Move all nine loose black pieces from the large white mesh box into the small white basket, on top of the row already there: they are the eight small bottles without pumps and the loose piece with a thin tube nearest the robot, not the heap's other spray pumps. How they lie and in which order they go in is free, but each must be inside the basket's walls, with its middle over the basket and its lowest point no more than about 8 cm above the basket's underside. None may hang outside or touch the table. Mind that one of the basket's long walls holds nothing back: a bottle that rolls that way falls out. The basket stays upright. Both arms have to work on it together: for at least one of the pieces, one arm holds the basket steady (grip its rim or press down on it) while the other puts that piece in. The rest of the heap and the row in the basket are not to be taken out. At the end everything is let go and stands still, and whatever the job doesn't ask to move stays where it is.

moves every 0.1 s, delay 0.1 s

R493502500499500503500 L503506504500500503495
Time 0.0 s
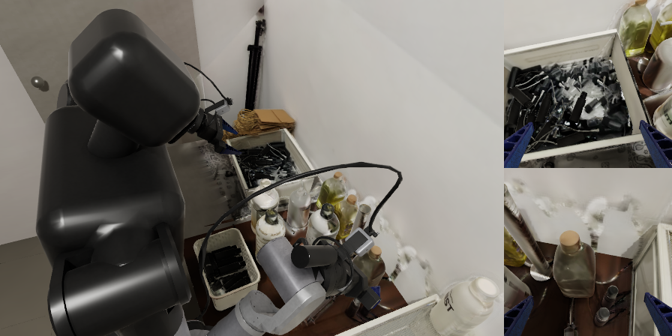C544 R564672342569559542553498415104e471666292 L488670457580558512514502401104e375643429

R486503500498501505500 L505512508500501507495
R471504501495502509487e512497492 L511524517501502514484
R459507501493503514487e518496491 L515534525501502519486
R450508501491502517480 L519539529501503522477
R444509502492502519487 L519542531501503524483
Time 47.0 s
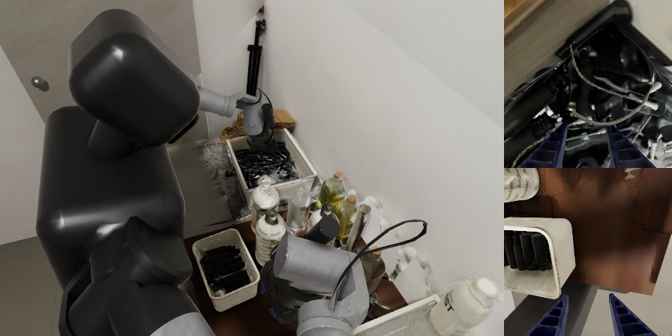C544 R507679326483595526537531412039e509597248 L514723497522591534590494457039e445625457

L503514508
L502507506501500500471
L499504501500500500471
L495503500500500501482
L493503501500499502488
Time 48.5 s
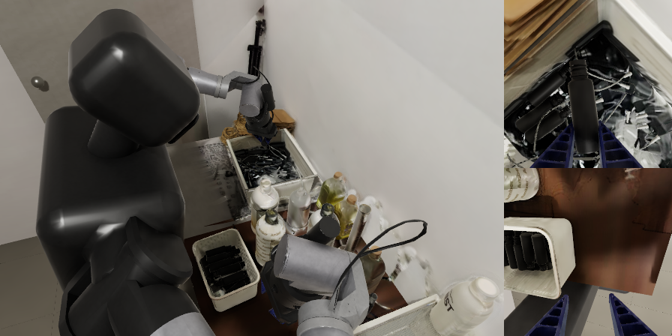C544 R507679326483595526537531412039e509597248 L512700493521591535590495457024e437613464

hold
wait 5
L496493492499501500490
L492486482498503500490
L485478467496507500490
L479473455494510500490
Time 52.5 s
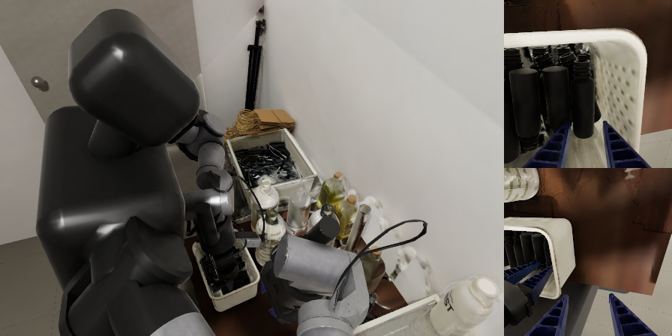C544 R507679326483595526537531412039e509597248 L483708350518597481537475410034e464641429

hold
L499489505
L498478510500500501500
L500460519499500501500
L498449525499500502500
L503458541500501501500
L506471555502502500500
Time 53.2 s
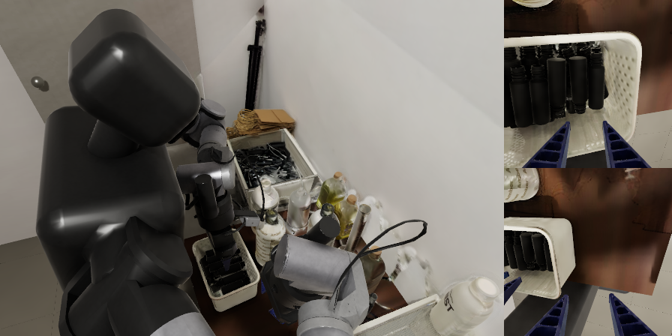C544 R507679326483595526537531412039e509597248 L481693359513597481537477410034e464633437

L508487566504502501500
L508495567503503501500
L507500571504501501500
L508500571504501501500
L507501571505501502500
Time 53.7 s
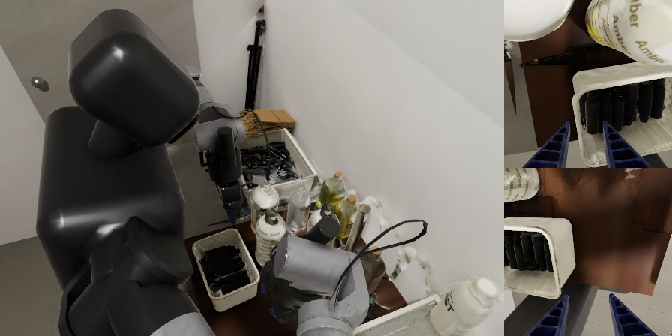C544 R507679326483595526537531412039e509597248 L484688393510598486532483407034e447618458

L508502572505501502500
L507504571505502502500e469487511
L507505572506501501500e474492508
L505505572506501502500
L506505573506502502500
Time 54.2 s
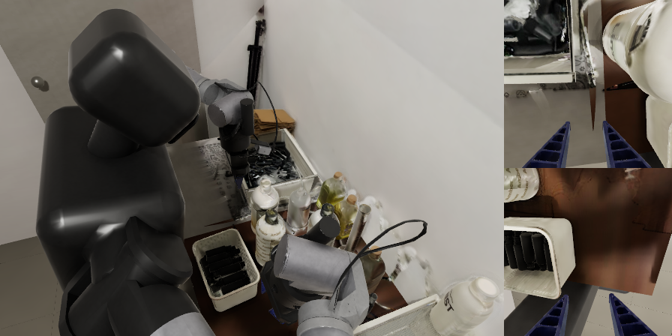C544 R507679326483595526537531412039e509597248 L488689429507600495526493404034e432609466

L507505573506502501500
L506505573506502501500
L505505572506501501500
L505505572506501502500
L506510570506502501500e509513497
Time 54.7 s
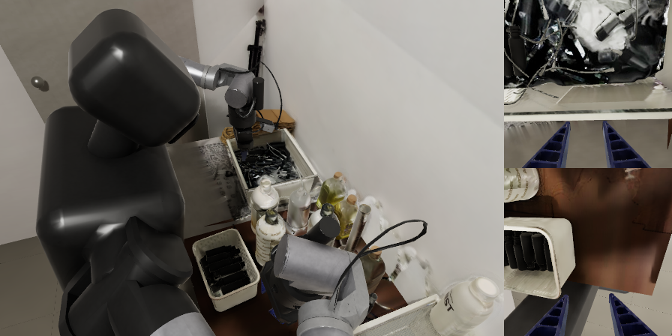C544 R507679326483595526537531412039e509597248 L491692466505600505519504402034e429607467

L506517567506502501500e513519495
L502534545503500501500
L502547527
L499542511
L497529507
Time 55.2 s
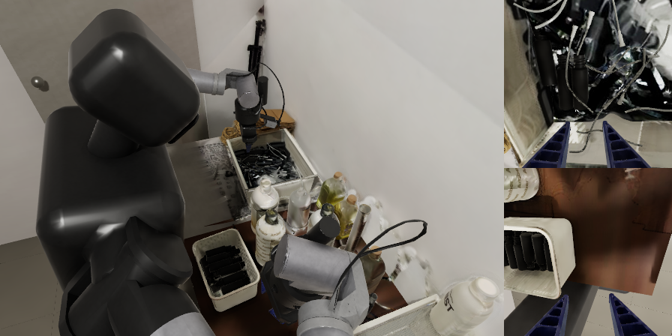C544 R507679326483595526537531412039e509597248 L494707489504599511516510402034e435616464

L499513503
L498505501
hold
hold
L498509502
L498518502
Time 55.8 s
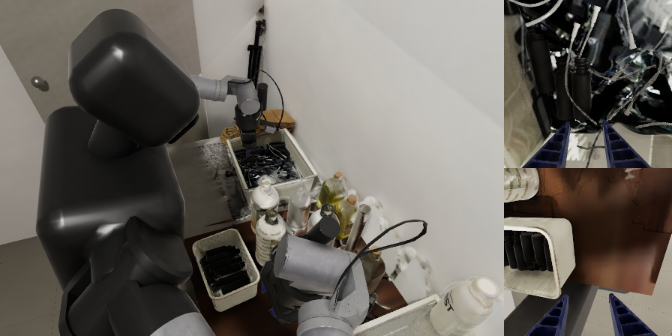C544 R507679326483595526537531412039e509597248 L494712490504599511517510402034e437620462

L497525502
L497526503500501501500
L497521502
L499516501
L500511500
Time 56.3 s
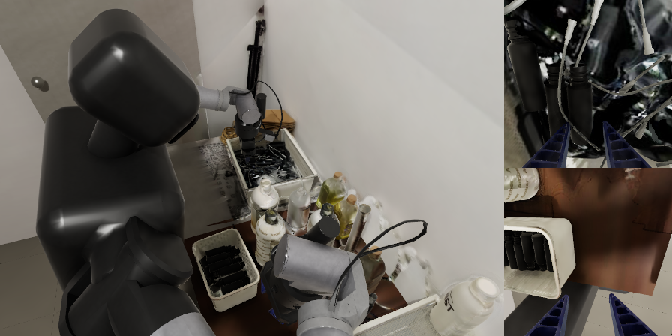C544 R507679326483595526537531412039e509597248 L493723491503599511515510402034e440625459

L500509498
L500505499501500500477
L500503499500500500477
L499502499500500500486
L499501499500500500488
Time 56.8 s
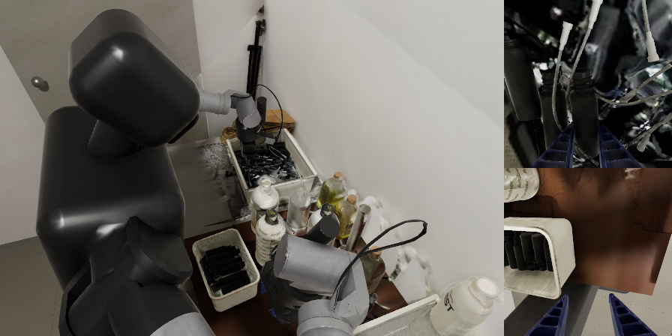C544 R507679326483595526537531412039e509597248 L494726491504599511516511402023e441627458

L499493496500500500488
L499485494500500500488
L501469491
L502458487
L504453486
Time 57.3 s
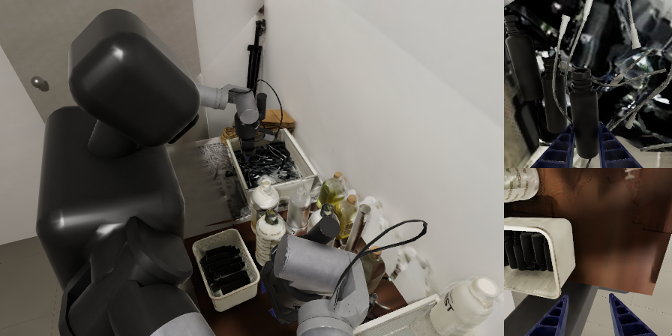C544 R507679326483595526537531412039e509597248 L493718488503599512517511402023e437623461

L505453485
L505463489e493488505
L504474492e496494503
L501488495
L501495499
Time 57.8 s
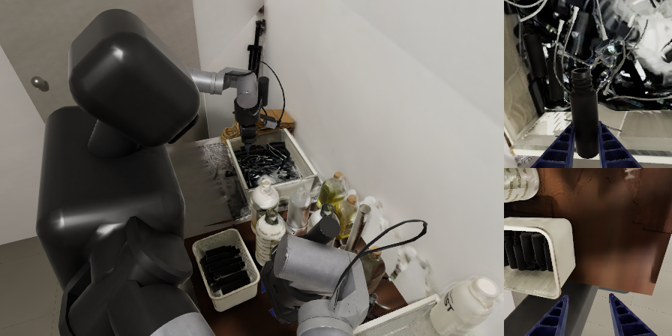C544 R507679326483595526537531412039e509597248 L494700483504599511516511402023e432615465

L501498500
hold
hold
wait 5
L499494490499500500490
L497487481499499500490
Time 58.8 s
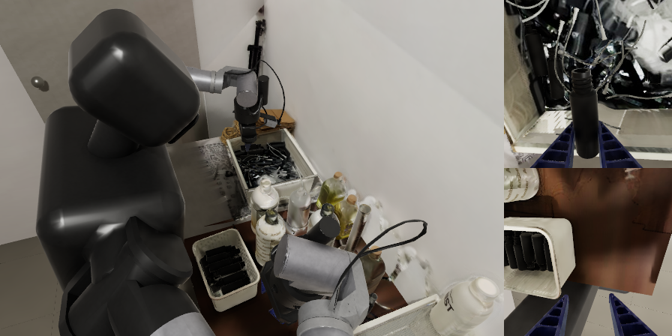C544 R507679326483595526537531412039e509597248 L494699482504599511516510402023e432614465

L494478466498498500490
L491472455497498500490
L490477444497498499490
L488485439497497499490
L486495434497498500490
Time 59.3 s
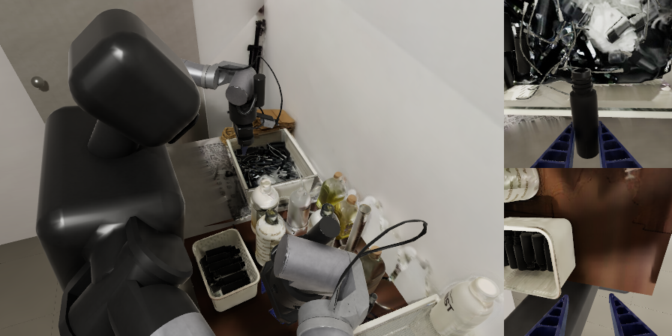C544 R507679326483595526537531412039e509597248 L490688461504600507523506403023e428609467

L487499435497498499490
L486502433496498499490
L486501434496498500490
L486501433497498500490
L488500433497497499490
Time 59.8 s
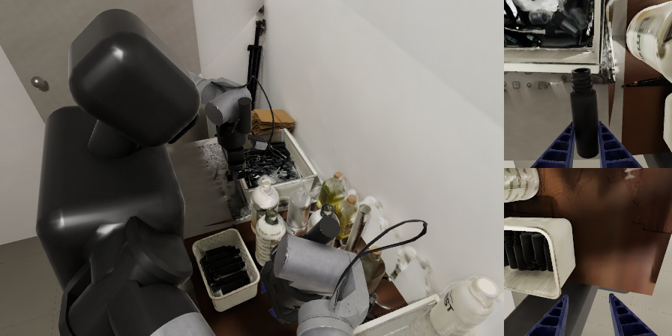C544 R507679326483595526537531412039e509597248 L483687428505600502530500405023e432614465

L489500433496498499490
L491500434496498498490
L496501434497498498490
L499500433497499499490e552511467
L502500433497498499490e554504461
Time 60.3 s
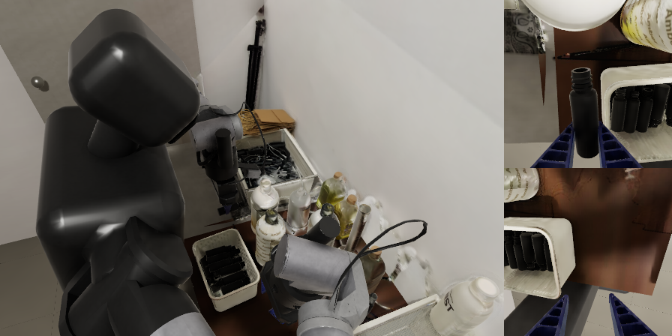C544 R507679326483595526537531412039e509597248 L480687394507600496537494407023e449627453

L504500435498498499490
L504505437498498499490
L504508439498498499490
L501522454e524502462
L501534467e515499474
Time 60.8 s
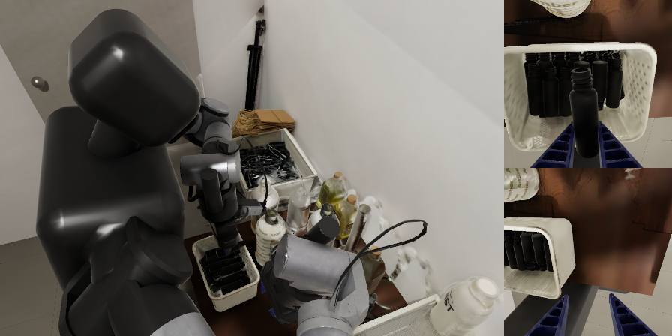C544 R507679326483595526537531412039e509597248 L481690361509599492541489410023e469632431

L500539481
L499538485501499500490
L498530492
L498522497e500502496
L499512500500500500514e503496499
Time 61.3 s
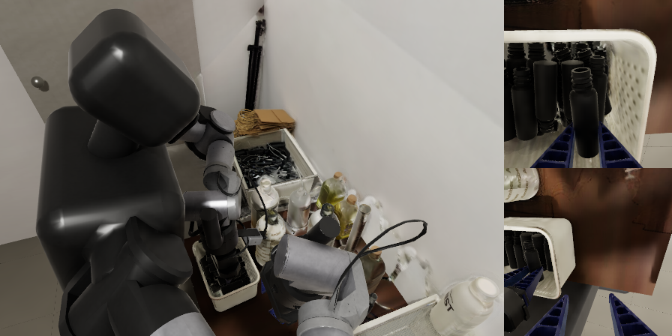C544 R507679326483595526537531412039e509597248 L482706352510599492542489410023e472635423

L500504501501500500511
L500501500501500500508
hold
hold
hold
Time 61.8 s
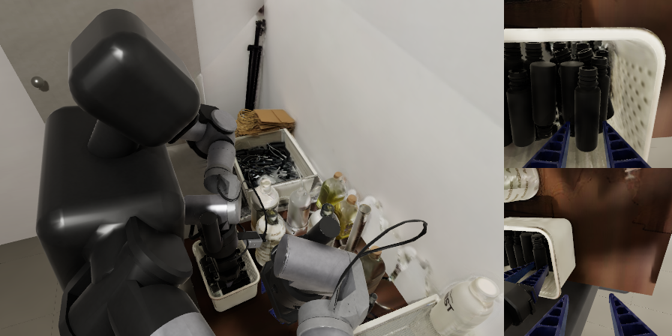C544 R507679326483595526537531412039e509597248 L481708352510599493542490410033e473634423

L500490504
L500479508
L501462515
L501451520499501500500
L503460536500502500500
L504474551501503500500e483466548
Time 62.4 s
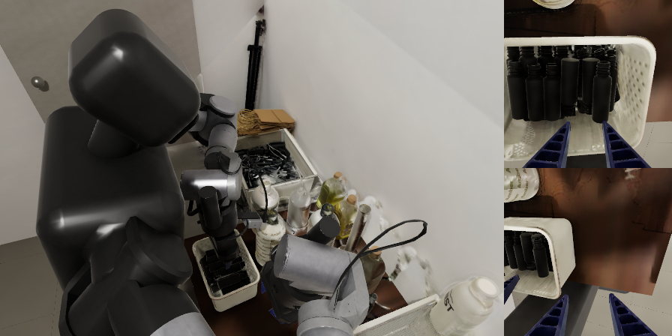C544 R507679326483595526537531412039e509597248 L481693361509599494541491409033e472626431

L503488562502503500500e471469554
L504495565502503499500
L501500566502502500500
L501500565502502501500
L501501565503503501500
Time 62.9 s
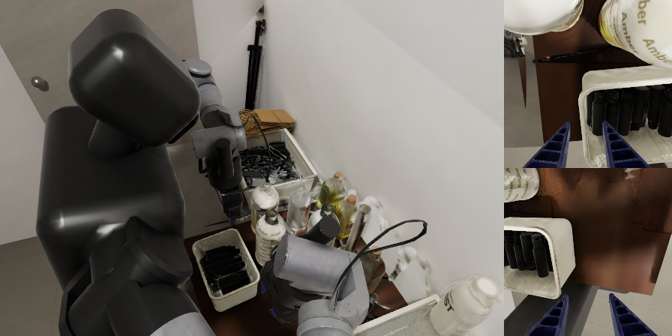C544 R507679326483595526537531412039e509597248 L483688393508600497536494407033e455613455

L503502567503502500500
L502504567503502500500e455487519
L503505567503502501500e460490513
L503505566503502501500
L504504567503502500500
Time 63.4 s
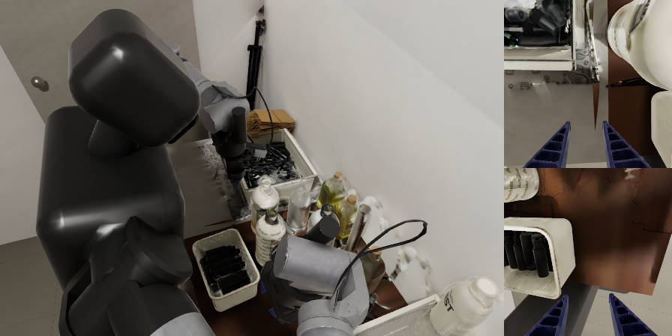C544 R507679326483595526537531412039e509597248 L485689427508600502528499404033e434604466

L502505567503502500500
L502505568504502500500
L503505569504502500500
L503505568503502500500
L502505569503502500500e495508500
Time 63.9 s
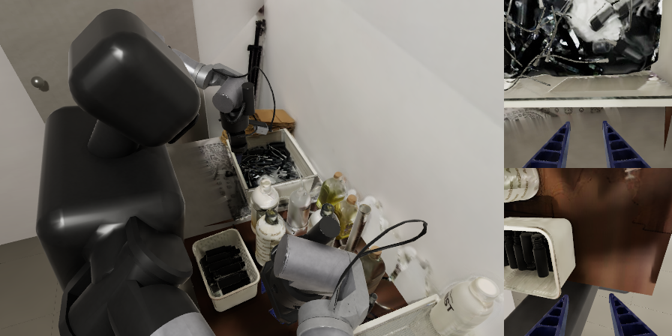C544 R507679326483595526537531412039e509597248 L487691461508599507521505402033e425599468

L502505569503502500500e500512500
L503514562503501500500
L504523558503501500500
L502538537
L501547521
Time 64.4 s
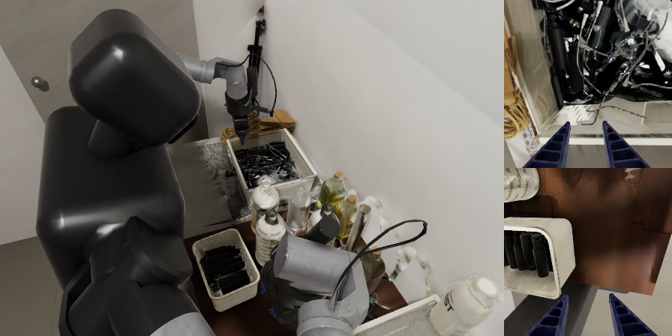C544 R507679326483595526537531412039e509597248 L489699492509599512516510402033e427606467

L500540508
L499526506
L500512503
L499505500
hold
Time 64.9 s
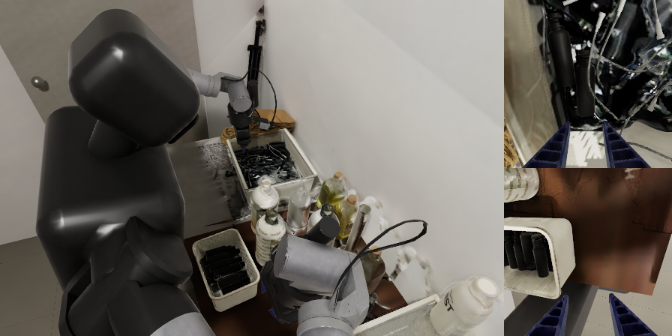C544 R507679326483595526537531412039e509597248 L490713496509599512517510402033e433615464

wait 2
L501512501
L502523503
L501527503500499500500
L500525504
L500521503
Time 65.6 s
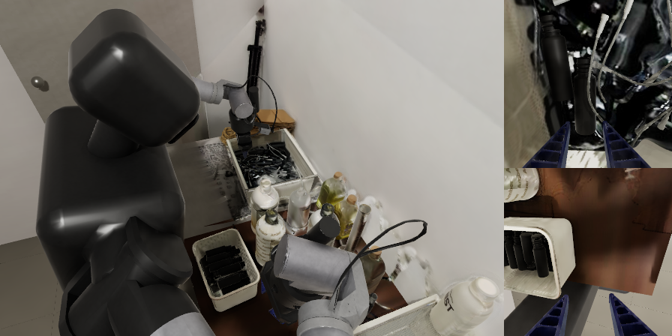C544 R507679326483595526537531412039e509597248 L491721497509599512517510402033e436620462

L500517503
L500508502500499501477
L500502501500499500477
L499501501500499500486
L499500500500500500489
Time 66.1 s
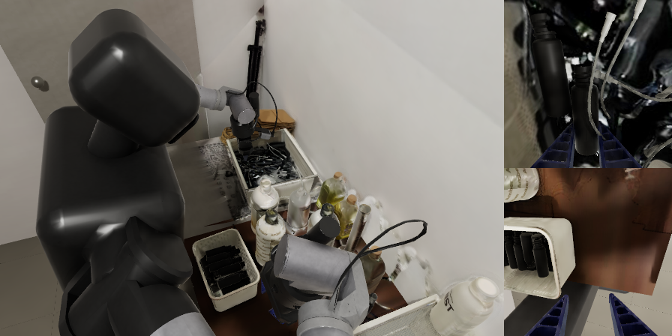C544 R507679326483595526537531412039e509597248 L492727498509599512517510402023e440624460

L499492498500500500489
L499484495500500500489
L501469491
L502458486
L504452485
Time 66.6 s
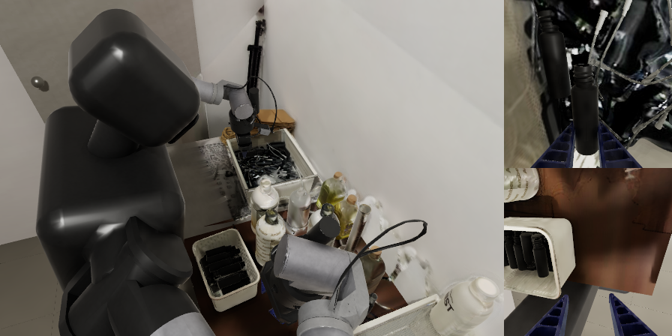C544 R507679326483595526537531412039e509597248 L491718496508599512519510402023e435619463

L506452484
L505463488e490485505
L504474491e493492503
L501488495
L501495499
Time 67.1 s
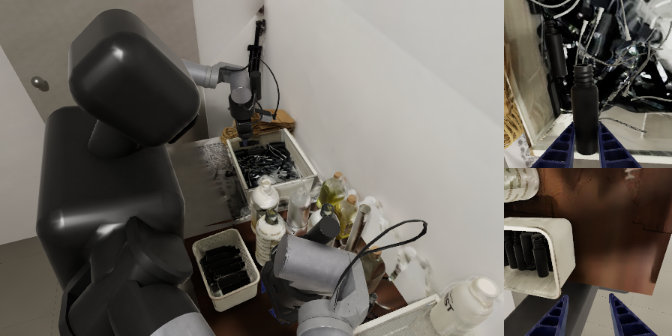C544 R507679326483595526537531412039e509597248 L492700490509599512518511402023e429609467

L501499499
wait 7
L498493491
L497487481500499501490
L494479466500498501490
L493472455
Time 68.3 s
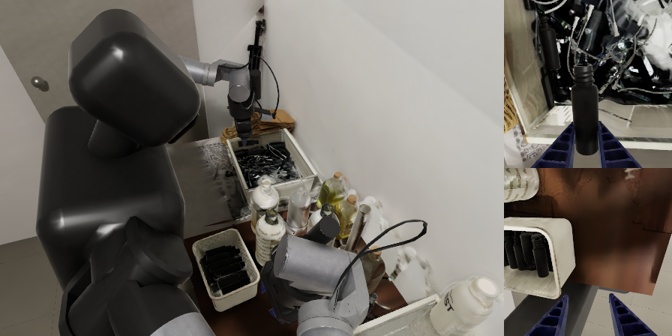C544 R507679326483595526537531412039e509597248 L491696484508599512520510403023e427606467

L492477444500499500490
L490485437499498501490
L488494434499499501490
L489497435500499501490
L489500433499499501490e515521497
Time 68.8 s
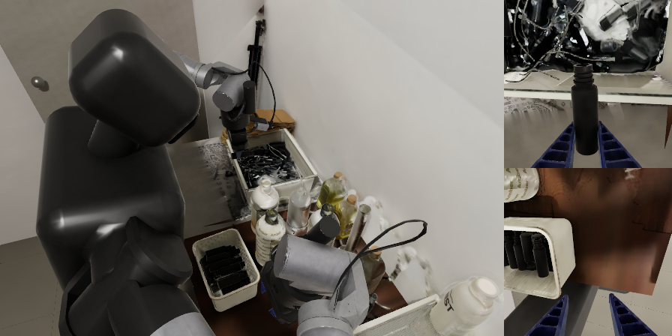C544 R507679326483595526537531412039e509597248 L486687455506599512526510404023e426602468

L489501433499499501490e520525494
L489501433499499501490
L489500434499499501490
L490500434499499500490
L491500434499499500490
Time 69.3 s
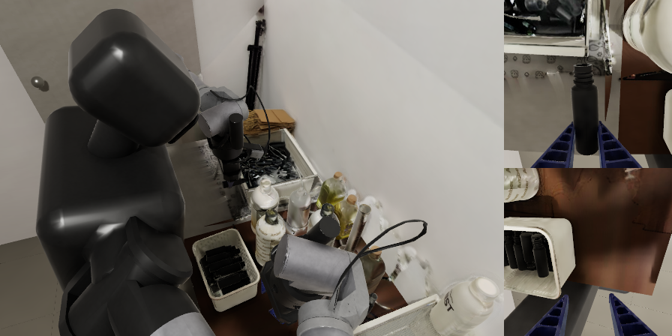C544 R507679326483595526537531412039e509597248 L480687421504599511531510406023e440614462

L491500434499499501490e553515469
L492500435e555510462
L492501436500500500490
L491503436
L491519453500500501490
